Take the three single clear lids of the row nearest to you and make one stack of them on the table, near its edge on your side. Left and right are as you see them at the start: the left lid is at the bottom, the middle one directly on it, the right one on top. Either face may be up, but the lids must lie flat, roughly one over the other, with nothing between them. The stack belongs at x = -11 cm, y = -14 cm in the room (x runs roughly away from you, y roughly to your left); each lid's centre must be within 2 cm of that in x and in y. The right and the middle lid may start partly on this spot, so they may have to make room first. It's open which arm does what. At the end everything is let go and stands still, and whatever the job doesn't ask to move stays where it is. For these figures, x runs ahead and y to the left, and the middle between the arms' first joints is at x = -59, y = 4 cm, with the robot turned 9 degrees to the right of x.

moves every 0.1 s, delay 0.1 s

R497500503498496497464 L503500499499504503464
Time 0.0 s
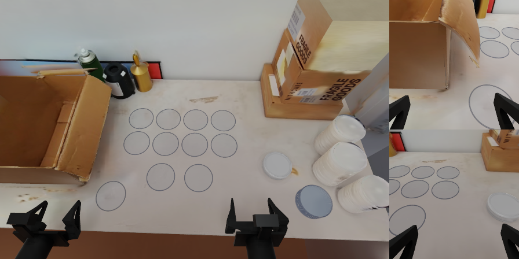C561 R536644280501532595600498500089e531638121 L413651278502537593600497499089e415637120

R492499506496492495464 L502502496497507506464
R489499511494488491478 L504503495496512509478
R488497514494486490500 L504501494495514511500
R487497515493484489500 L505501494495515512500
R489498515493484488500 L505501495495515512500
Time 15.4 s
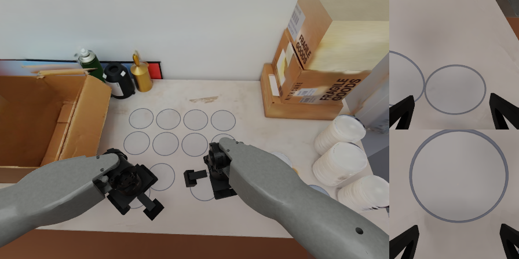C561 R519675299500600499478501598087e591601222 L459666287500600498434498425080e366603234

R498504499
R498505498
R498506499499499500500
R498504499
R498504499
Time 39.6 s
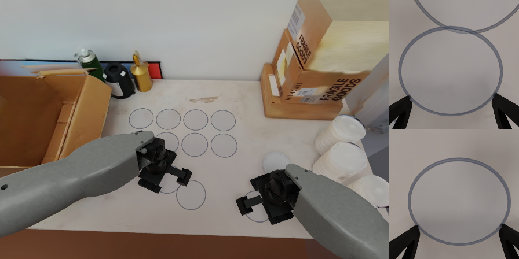C561 R555678283500600497469503595085e613590200 L473674304500600498462498408085e385601246

L511494497501502500500
L515495496501503500500
L518495494501504500500
L519495494501504500500
L518494494501503500500
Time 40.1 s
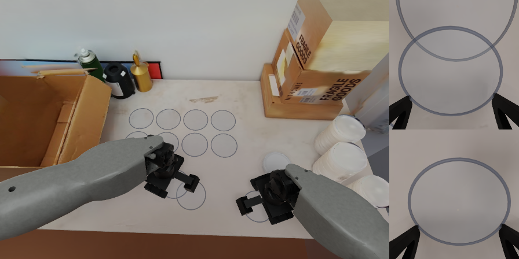C561 R555678283500600497469503595085e613590200 L480674299500600497457497410085e388602247

L517494495502503500500
L517495495502503500500
L516496496501503500500e510504500
L514496497
L509497499501501500500
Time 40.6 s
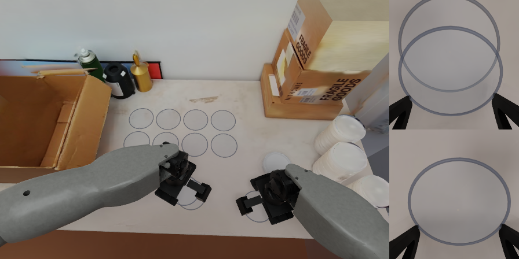C561 R555678283500600497469503595085e613590200 L489673295500600498452498413085e393603248

L505499499
L504500500
L505500500501500500500
L504502501
L504503501
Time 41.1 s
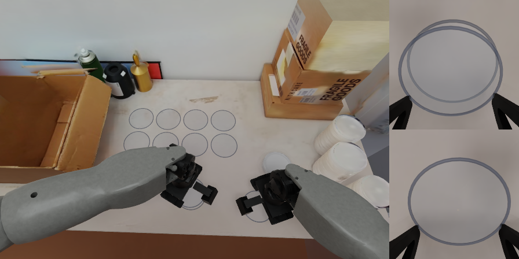C561 R555678283500600497469503595085e613590200 L492673293500600498451498413085e395604248

L501503502
L499502503
L498502504
L498500505
L498499504
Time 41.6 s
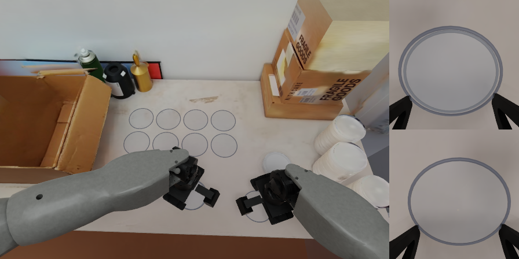C561 R555678283500600497469503595085e613590200 L492675293500600497451498413085e397604248

L499498505
L499498505
L498498505
L498498505
L498498503
L499499502
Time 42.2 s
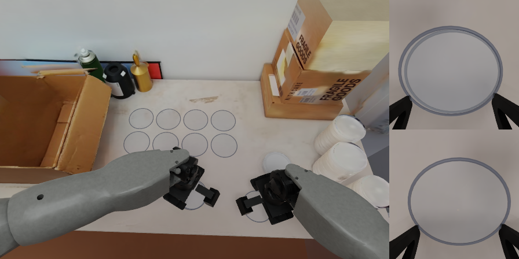C561 R555678283500600497469503595085e613590200 L493675293500600498451498413085e397605248

hold
L500499501500500500514
L500499500500500500505
hold
hold
hold
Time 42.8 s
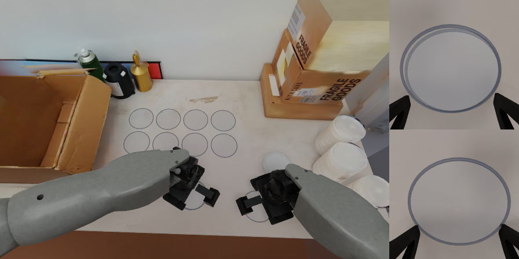C561 R555678283500600497469503595085e613590200 L492675293500600498451498413089e396604248

hold
L497495501
L495490503
R498497500 L493484502
R495494501 L492479501
R490493501 L486478496
R487492503 L481482491
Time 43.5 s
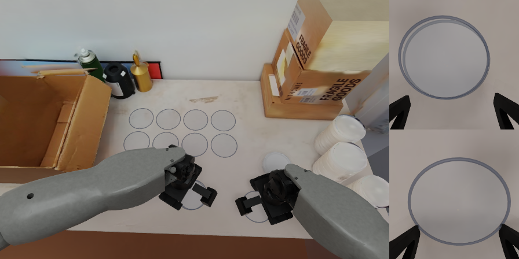C561 R554677283501600497469503595085e613590200 L490669292500600499450499413089e391602248

R483494503 L473486484
R478495504 L470487482
R475496504 L468488480
R473496504501499501500 L469489479
R481498502 L479493486
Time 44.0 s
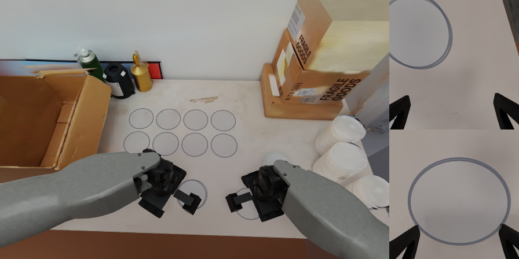C561 R544675285500600498469502595085e609593204 L475661284500600499451499413089e377598245

R480498502 L479493487
R477498503 L477491483
R470497505 L474489479
R464497505 L470491481
R464498505 L472492482
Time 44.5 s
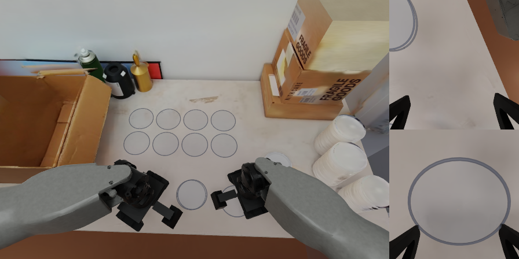C561 R534674287500600498469502595085e605596209 L466657277500600500451500413089e365595240

R466499505 L474492482e473487488
R467498505 L477492483e476486489
R469499505 L478492484
R470499504 L480490488
R472499504 L481491489
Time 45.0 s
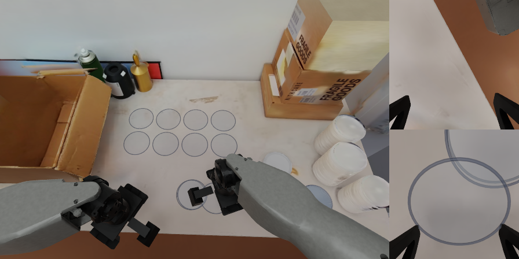C561 R520673289500600498469502595085e597600216 L454654268499600498450497413089e354591234

R474499504 L483492489
R475499504 L484493489
R478500503 L487494490
R480500502 L489495492
R487500502 L493497495
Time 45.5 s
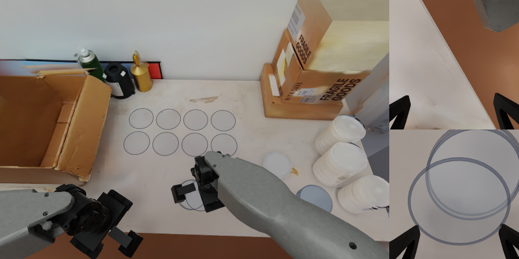C561 R509673291500600498469501595085e590603221 L447651264499600498451498413089e347587230

R490501502 L494497496
R491502502 L495498496
R491502501 L495498495
R492501500 L497498497
R494502500 L498498498
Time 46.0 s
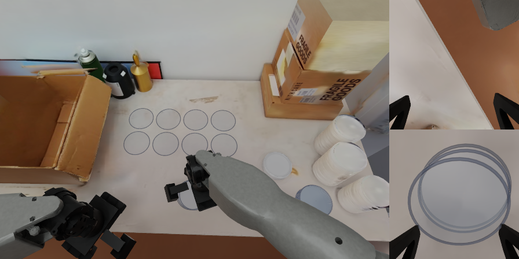C561 R505674291500600498468502595085e587605223 L445650262499600498451498413089e344586228

R495504501 L499498498
R495505501 L499499498
R495505500
R496504499e499497504 Le499495502
R498503500e500497503 Le499495503
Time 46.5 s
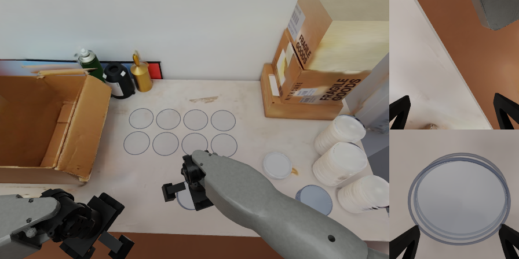C561 R504676291500600498468502595085e586605224 L444650261499600498451498413089e344585227

hold
R500499502
hold
hold
hold
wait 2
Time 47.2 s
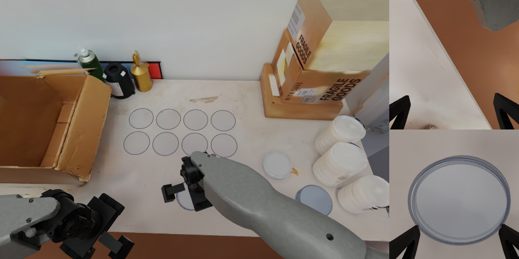C561 R504677292500600498468502595085e586605224 L444650261499600498451498413089e344585227

hold
hold
R499500500500499500514
R500499500500499500505
R500500500
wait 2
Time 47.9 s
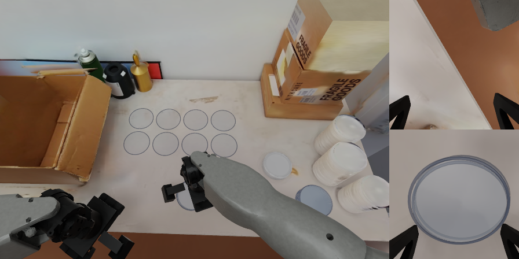C561 R504676292500600498468502595088e586604224 L444650262499600498451498413089e344585228

hold
R502494501
R505488502
R509482501
R512478501
R522478498
R527480494
R534482490
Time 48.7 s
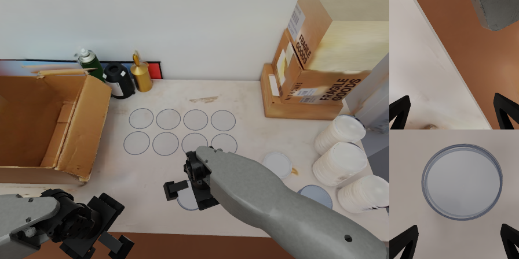C561 R510665290500600499468501595088e593599222 L444650262499600498451498413089e344585228

R538484488
R529489491
R528490491e523481488
R528489489e524480487
R527488490
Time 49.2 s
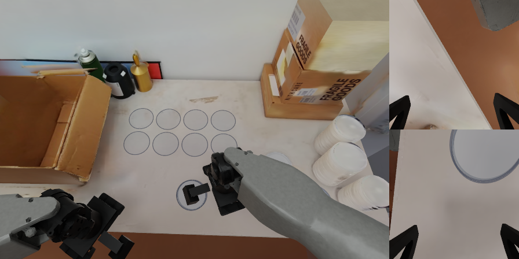C561 R521661284499600497467502594088e602593216 L444650262499600498451498413089e344585228

R528488496
R523490496
R517492493
R514494494
R510497497
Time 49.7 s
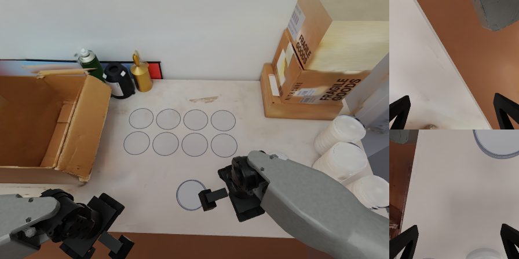C561 R530655283500600499468501595088e609587211 L444650262499600498451498413089e344585228

R509498497
R508498497
R509496497
R510497497e508489496
R510497497e508489496
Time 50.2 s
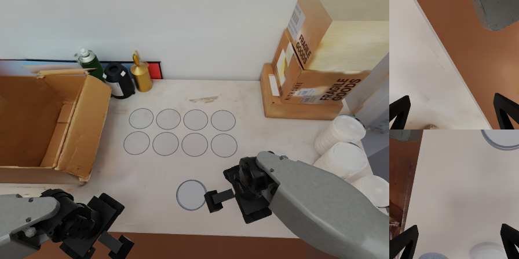C561 R533654281500600498468502595088e611585209 L444650262499600498451498413089e344585228

R510495499
R506495501
R503498500
hold
hold
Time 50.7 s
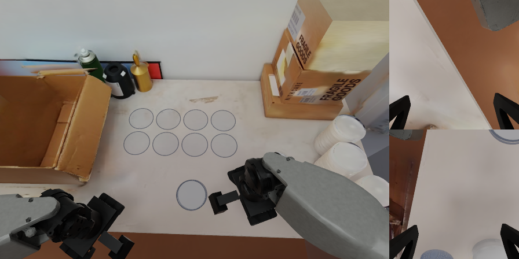C561 R535653281500600498468502595088e613583208 L444650262499600498451498413089e344585228

hold
hold
hold
hold
hold
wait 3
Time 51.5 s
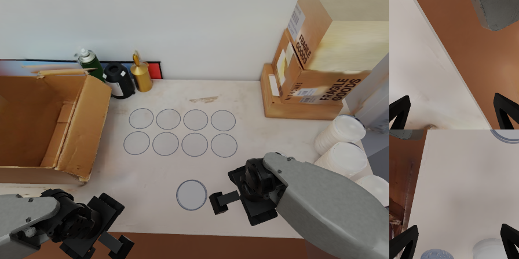C561 R536653281500600498468502595088e613582208 L444650262499600498451498413089e344585228

hold
hold
hold
hold
hold
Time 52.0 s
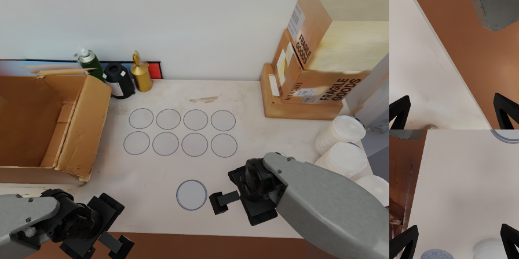C561 R536653281500600498468502595088e613582208 L444650262499600498451498413089e344585228

done
